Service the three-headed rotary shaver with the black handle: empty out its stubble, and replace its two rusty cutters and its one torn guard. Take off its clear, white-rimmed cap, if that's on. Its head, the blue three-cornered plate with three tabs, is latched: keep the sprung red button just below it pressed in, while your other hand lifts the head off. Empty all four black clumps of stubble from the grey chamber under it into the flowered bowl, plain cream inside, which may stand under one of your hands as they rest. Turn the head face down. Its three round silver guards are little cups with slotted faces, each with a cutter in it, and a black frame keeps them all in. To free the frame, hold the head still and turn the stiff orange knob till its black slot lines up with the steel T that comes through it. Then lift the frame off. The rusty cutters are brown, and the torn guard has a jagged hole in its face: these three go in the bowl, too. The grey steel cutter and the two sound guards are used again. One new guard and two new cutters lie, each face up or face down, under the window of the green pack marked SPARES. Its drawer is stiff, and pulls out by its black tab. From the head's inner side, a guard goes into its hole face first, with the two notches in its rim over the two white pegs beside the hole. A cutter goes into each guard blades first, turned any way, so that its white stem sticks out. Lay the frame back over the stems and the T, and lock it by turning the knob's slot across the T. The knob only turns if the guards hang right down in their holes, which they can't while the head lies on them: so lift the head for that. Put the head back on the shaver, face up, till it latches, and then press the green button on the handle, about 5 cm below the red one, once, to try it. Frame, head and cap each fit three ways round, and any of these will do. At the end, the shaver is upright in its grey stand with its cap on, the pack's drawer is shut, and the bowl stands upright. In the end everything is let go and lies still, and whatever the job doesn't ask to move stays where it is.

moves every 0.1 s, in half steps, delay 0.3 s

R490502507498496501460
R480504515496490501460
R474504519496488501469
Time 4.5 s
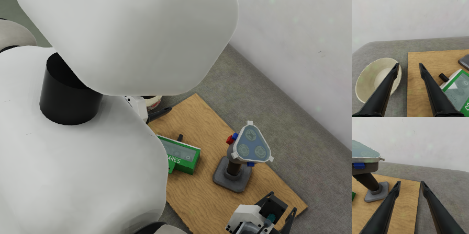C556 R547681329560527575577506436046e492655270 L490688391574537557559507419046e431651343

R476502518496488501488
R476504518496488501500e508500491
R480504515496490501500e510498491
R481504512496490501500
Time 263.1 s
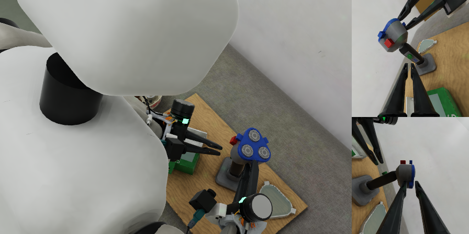C556 R532671343520488597541411480016e509652267 L520683357595520477470570435000e451643372

L490502503
L490502503
L490502501
L492502501
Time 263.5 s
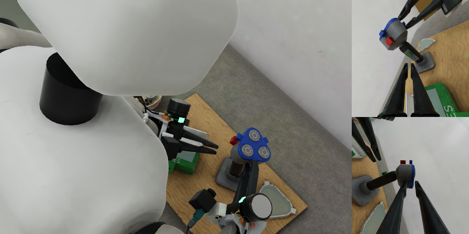C556 R532671343520488597541411480016e509652267 L518683358595520477470570436000e449643373

L492502501
L492502501
L492502501
L494502500
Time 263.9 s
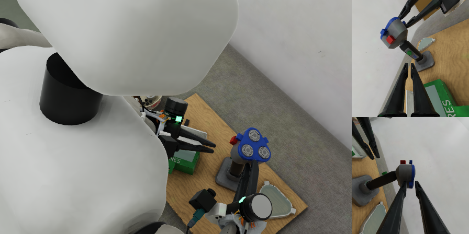C556 R532671343520488597541411480016e509652267 L517683358595520478470570436000e448642374

L494502500
L492502501
L492502501
L492502501
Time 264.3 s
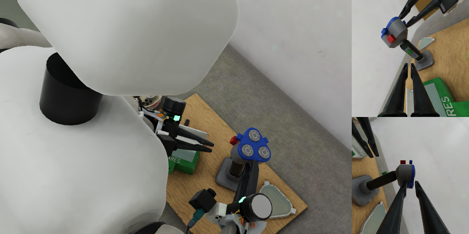C556 R532671343520488597541411480016e509652267 L516683359595520478470570436000e448642374

L492502501
L492502501
Re490504503 L494502500
Re490504503 L497502497
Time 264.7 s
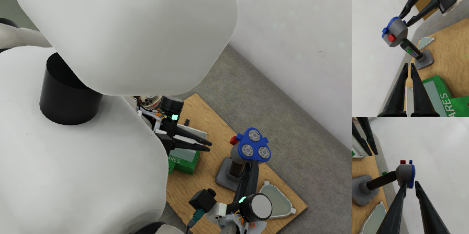C556 R532671343520488597541411480016e509652267 L515683359595520478470570436000e447642374

L497502497
L497502497
hold
hold
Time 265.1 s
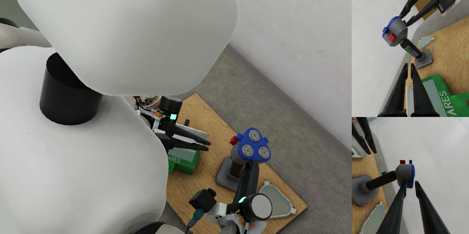C556 R532670343521487597540411480016e508652267 L515683360595520477470570436000e446642375

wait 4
R498502486e497500490
R493504464e487498473
R494504460e486496469
R497504478e493498483
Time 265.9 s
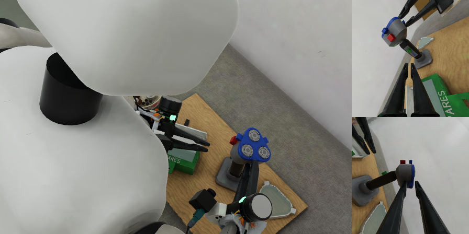C556 R532671342520488597541411480016e507652267 L514683359595521477469570436000e446642375

R500500494
hold
hold
hold
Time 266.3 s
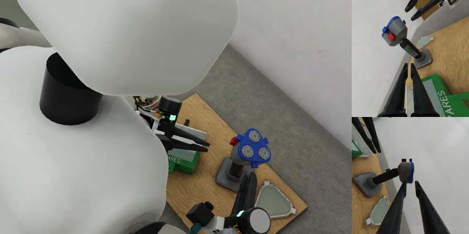C556 R531671337520488597541411480016e505652263 L514683359595521477469570436000e446642375

hold
R502502499500504506500e496500499
R507504496505520523500e481504500
R509512489511542547500e462508499
R505526477510556566500e445508499
R497544465508562577500e436504497
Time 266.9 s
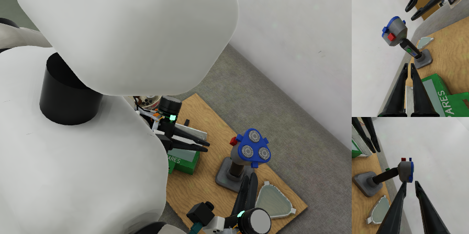C556 R532671336528488595546414476016e502652262 L514683359595521477469570436000e446642375

R487558458503562581500e435500500
R474562458499554578500e439496500
R470552463500542565500e452494501
R476534476500526540500e471496501
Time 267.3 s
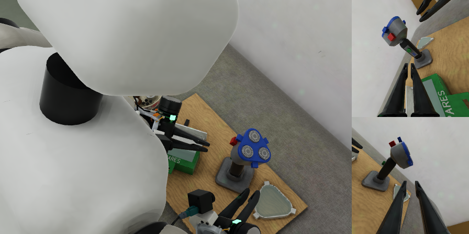C556 R532679330564506577565443450016e494653262 L514683359595521477469570436000e446642375

R489512491500510515500e488498502
hold
hold
hold
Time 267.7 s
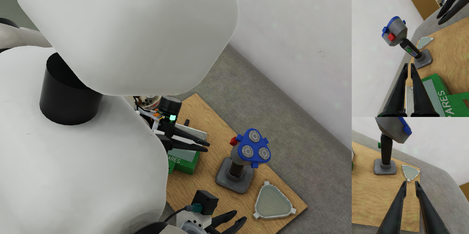C556 R527688324574534558567468433016e485652262 L514683359595521477469570436000e446642375

hold
R508510499499504509500e504502505
R525528500498514528500e512506517
R537544505498524547500e521512533
R537546511501524556500e525512538
R526536517506520553500e524508536
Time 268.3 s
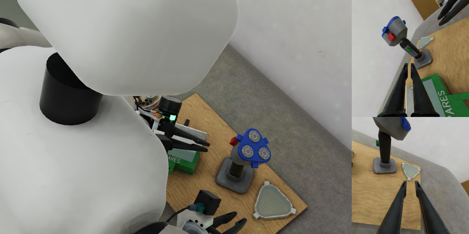C556 R529690324573539555567473431016e485653263 L514683359595521477469570436000e446642375

R515520514506512534500e516504524
R504506507502504514500e507502510
hold
hold
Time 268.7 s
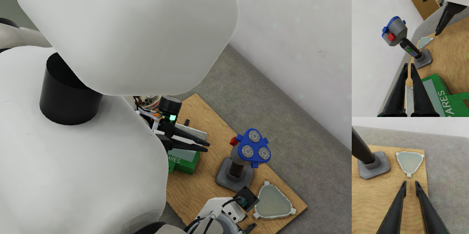C556 R534698326561564546561498421016e489654270 L514683359595521477469570436000e446642375

hold
hold
R503500503501500497506
R506500505503500495506
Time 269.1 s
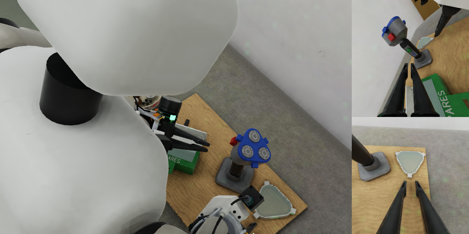C556 R534699326559567545560501420016e490655271 L514683359595521477469570436000e446642375

R503502503
R503502503501500497500
R504500505503500495500
R504500505
R503502503e516500497
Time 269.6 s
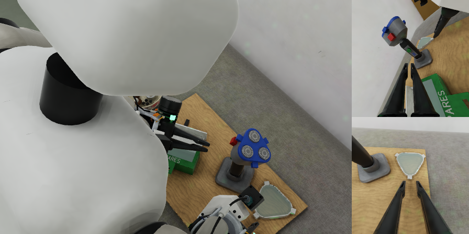C556 R535699327561564546560500420021e491655271 L514683359595521477469570436000e446642375

R503504503e518500496
R504504501
R504504501
R505504503
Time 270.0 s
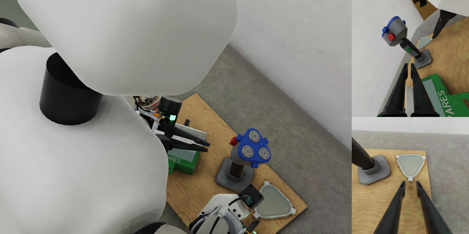C556 R536699328562563547560500420021e492655272 L514683359595521477469570436000e446642375

R503504503
R503504503
R503504503
R503504503
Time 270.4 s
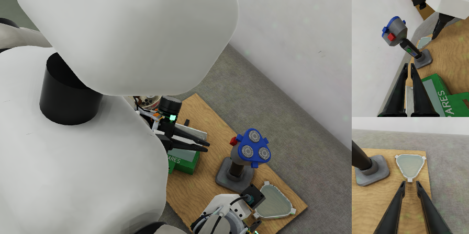C556 R537700328562563547560500420021e494655272 L514683359595521477469570436000e446642375

R503504503
hold
R503504501
R503504501e512500498
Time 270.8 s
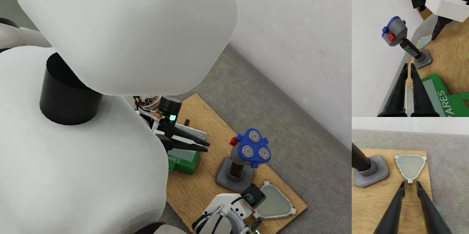C556 R537700329562563547560500420021e494655273 L514683359595521477469570436000e446642375

R503504501e513500500
R502504499
R500504500
R501506502
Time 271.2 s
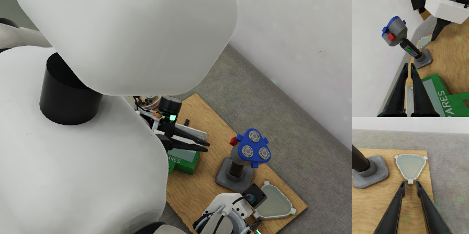C556 R538701329562563547560500420021e495655273 L514683359595521477469570436000e446642375

R501504502
R500504500
R500506500
R500504500
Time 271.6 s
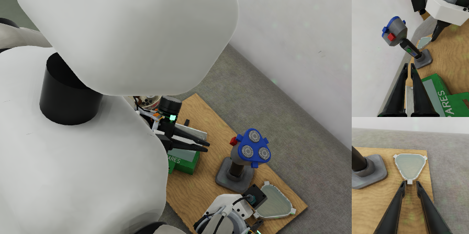C556 R538702329562563547560500420021e496655274 L514683359595521477469570436000e446642375

hold
hold
hold
hold
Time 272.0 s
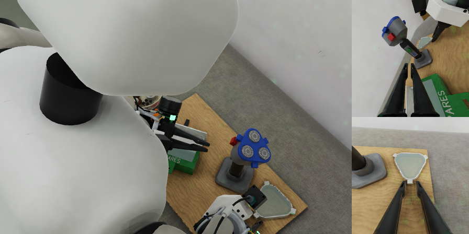C556 R538703329562563547560500420021e496655274 L514683359595521477469570436000e446642375

R499500503
R498498501
R500498500500500500480
R502500499500500500480
R501502497500500500489
R501502497500500500489
R499500498500500500489
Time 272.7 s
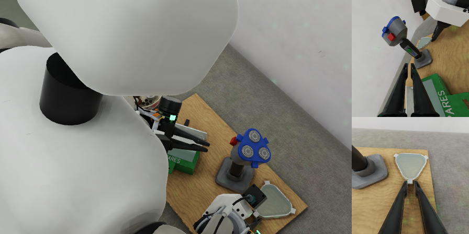C556 R538702330562563547560500420012e496655274 L514683359595521477469570436000e446642375

R499488498
R501476497
R501472497
R499472498
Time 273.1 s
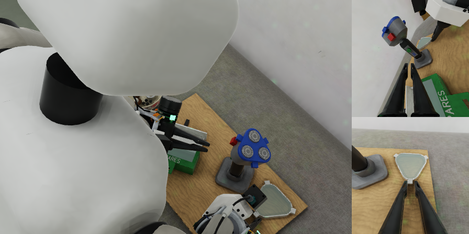C556 R538702330562563547560501420012e496655274 L514683359595521477469570436000e446642375

R499484498
R499496498
hold
hold
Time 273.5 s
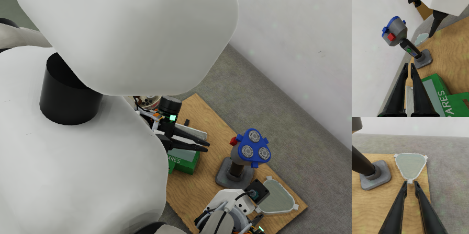C556 R538696330562563548560501420012e496655271 L514683359595521477469570436000e446642375

hold
R504496499e502500499
R508484499498502501490e504500499
R515468500499504503490e507500496
R519454500501506504490e510498493
R521442500503506503490e512498492
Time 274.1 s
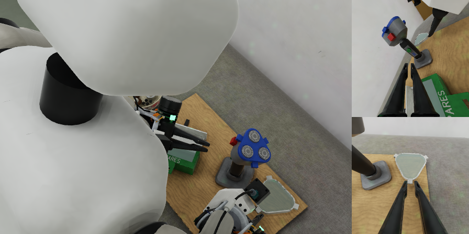C556 R538695329562563547560501420012e496655271 L514683359595521477469570436000e446642375

R518434496503504503490e513498489
R515428493504504505490e515496489
R509426489504504505490e515496489
R503428489504502505490e513496489
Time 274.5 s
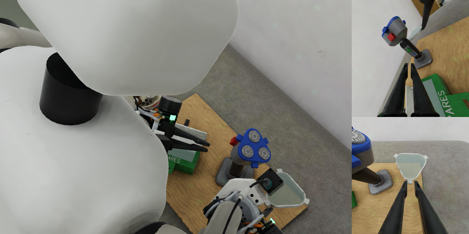C556 R541685329561565545557503418012e498654269 L514683359595521477469570436000e446642375

R496436489504500505490e512496490
R494446487e510496491
R494460489503500501490e508498493
R496476493e505498496
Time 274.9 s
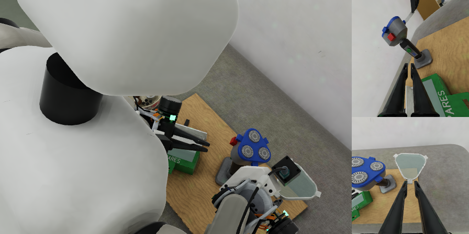C556 R542669327557568546556509417012e501654267 L514683359595521477469570436000e446642375

R499490498e502500499
hold
hold
hold
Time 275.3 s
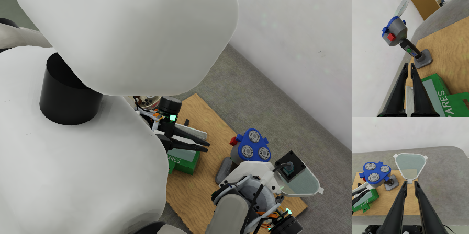C556 R540664325557568547556510418012e502653266 L514683359595521477469570436000e446642375

hold
R494502508502502506490e497502509
R477506533509504522490e490508535
R454504561516504537490e481510560
R439494578518502545490e479506574
R438486576517498541490e481500571
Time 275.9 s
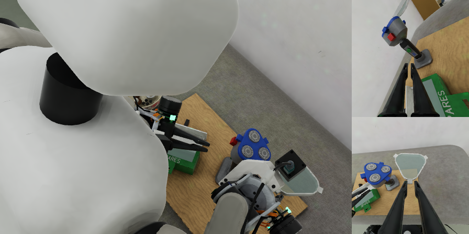C556 R539664328553570547553516417012e501654270 L514683359595521477469570436000e446642375

R456486554512496525490e486498548
R482492523506498511490e494498521
R495498506
hold
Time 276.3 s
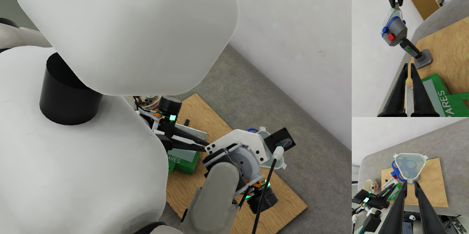C556 R528663341534576555547537420012e498655280 L514683359595521477469570436000e446642375

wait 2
R497502499503502495490
R497502499503502491490
R495504497503502491490
R496502499506502492490
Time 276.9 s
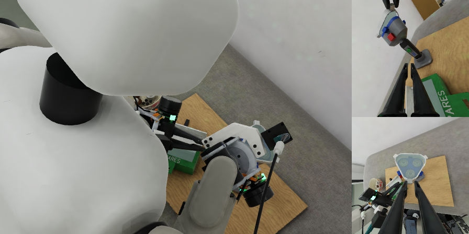C556 R527662343532576556546539420012e497655282 L514683359595521477469570436000e446642375

R496504499e479500498
R496506499e480500502
R497506499499500498490
R498506501
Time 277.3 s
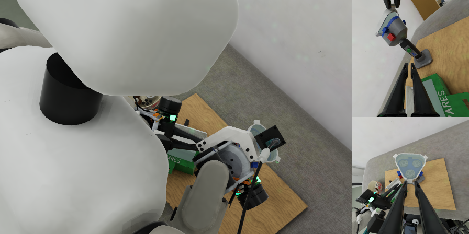C556 R526663343538572558547539421012e494655281 L514683359595521477469570436000e446642375

R496504501501500497490
R496504501
R496504501
R496506501
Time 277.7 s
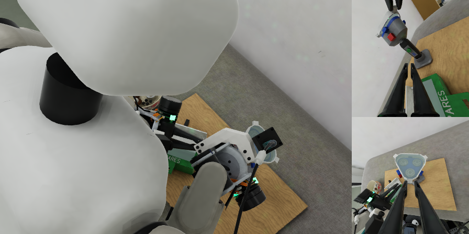C556 R526663343539571558547539421012e492655281 L514683359595521477469570436000e446642375

R496506501
R496506501
R496504501
R494504502
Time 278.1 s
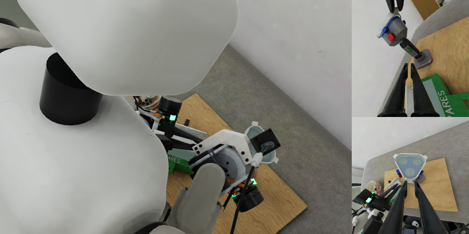C556 R525664343540571558547539421012e491655280 L514683359595521477469570436000e446642375

R494506502
R496506501
R500500500500500500490
hold
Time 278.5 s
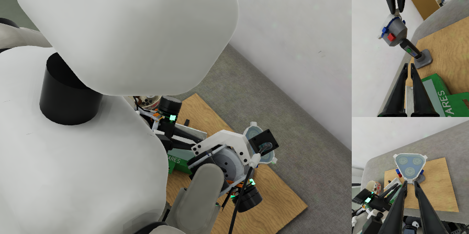C556 R525665343540570559547539421012e490655280 L514683359595521477469570436000e446642375

R500498500
hold
hold
hold
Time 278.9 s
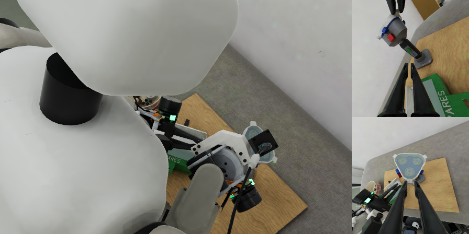C556 R525665343540570559547539421012e490655280 L514683359595521477469570436000e446642375

R503500501
R503498503499500504490
R503500503497500505490
R503500501497500505490
R502500499497500505490
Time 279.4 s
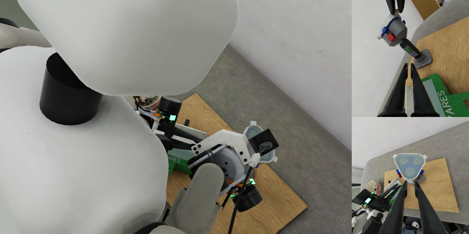C556 R525665343540571558547539421012e491655281 L514683359595521477469570436000e446642375

R500500500497498505490
R500500500497498505490
R500498500494496508490
R500498500492494513490
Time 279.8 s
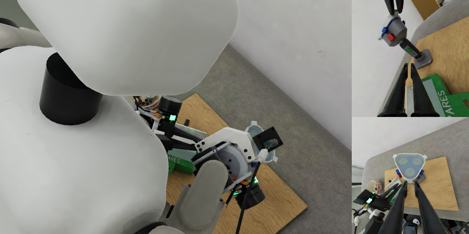C556 R526665343537573557546539420012e492655282 L514683359595521477469570436000e446642375

R502500499494496508514
R500502500499498503508
R500502500500498500505
hold
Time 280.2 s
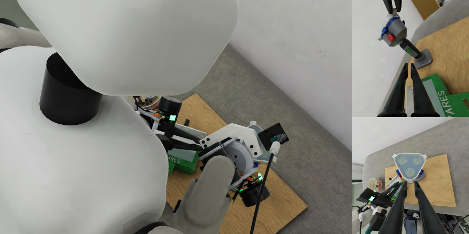C556 R526664343531577555546539420013e494654284 L514683359595521477469570436000e446642375

hold
hold
hold
hold
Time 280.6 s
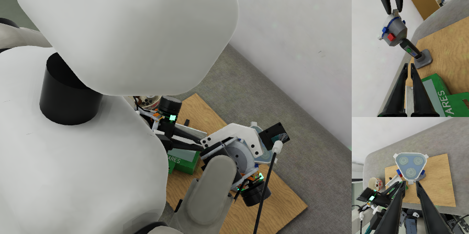C556 R526664343530578555546539420020e495654284 L514683359595521477469570436000e446642375

hold
hold
R492484488
R486466475
R491476484
R499494496
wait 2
L502500499503504501500e503496503
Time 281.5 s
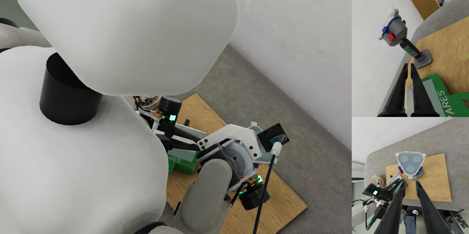C556 R524660340530578555546539420020e495655283 L514683359595521477469570436000e446642375

L508498498510518505500e512488513
L510496499521534512500e522476524
L511496507531544519500e532464534
L507496521541548525500e535452537
L498498540549546529500e535444539
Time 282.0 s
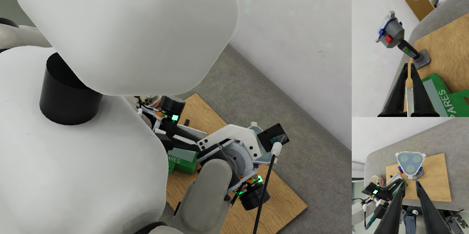C556 R524660340530578555546539420020e495655283 L515683358592526469461572443000e448640376

L491496564555542533500e532436536
L486490582558534536500e529434533
L485482591557524534500e523436526
L485478591551516530500e517444520
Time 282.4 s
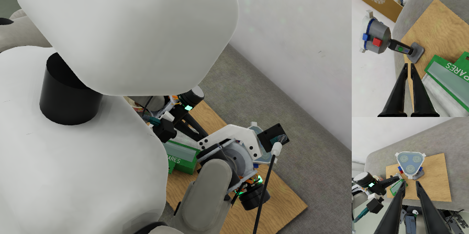C556 R524660340530578555546539420020e495655283 L515684364569556454432571484000e455630384

L488478575538508521500e511456513
L494482546523504512500e504474507
L498492520510502505500e501488504
L499498504
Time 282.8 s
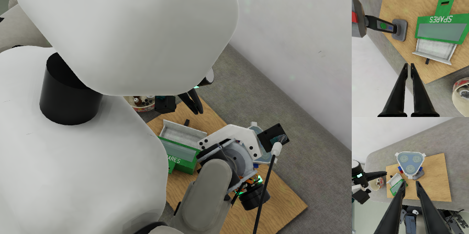C556 R524660340530578555546539420020e495655283 L511681381545585471416551521000e459619389

L501498502
hold
hold
L487526498508502504500e501510496
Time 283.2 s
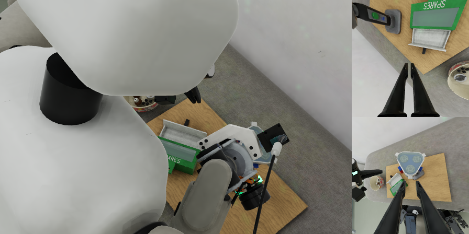C556 R524660340530578555546539420020e495655283 L510679385541588477415546525000e459616389

L459572490520504510500e503530489
L450582482519506513500e501536485
L470542486507506508500e499520492
L493510498
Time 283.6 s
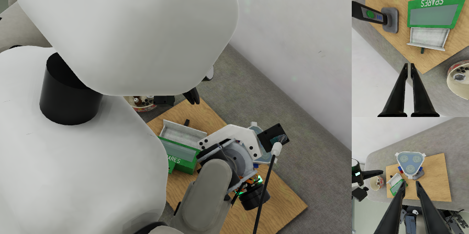C556 R524660340530578555546539420020e495655283 L509683385539590481414543528000e459617389

hold
hold
hold
hold
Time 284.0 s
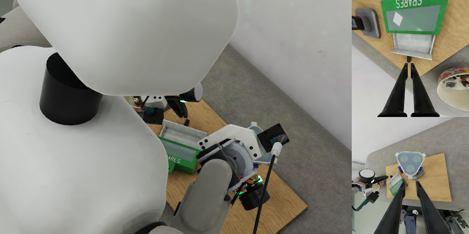C556 R524660340530578555546539420020e495655282 L504691383534593485413537533000e460621387

R490506501503496501481
R480514502507492502481
R474518504507490502493
R474518504507490502500
R478516503505492503500
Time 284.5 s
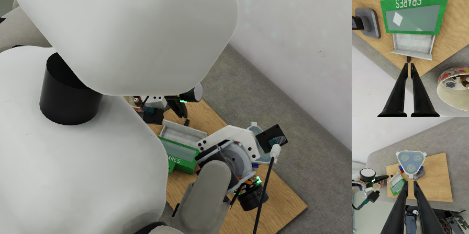C556 R523661341529577557547541422004e494655282 L504691383534593485413537533000e460621387

R480518504505492503500
R482520508506490505500
R480522509506490505500
R482522510507490502500
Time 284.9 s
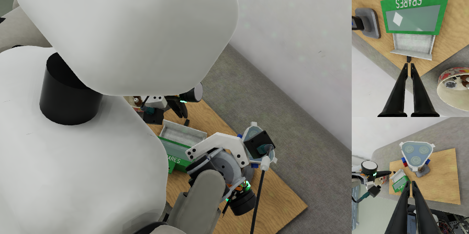C556 R518664341524574563551546427000e490655278 L504691383534593485413537533000e460621387

R480522510508490504500
R480522510506490505500e507500487
R485516507503494503500e513502488
R487514506504494501500
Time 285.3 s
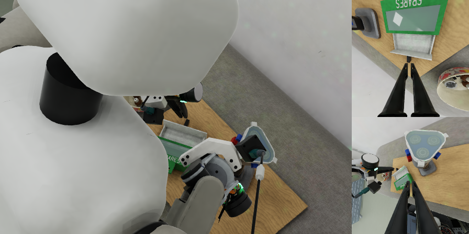C556 R514668344518570569555551434000e488655276 L504691383534593485413537533000e460621387

R482516510507492502500
R478520511506490505500
R479520513508490506500
R481520512508492506500e515500493
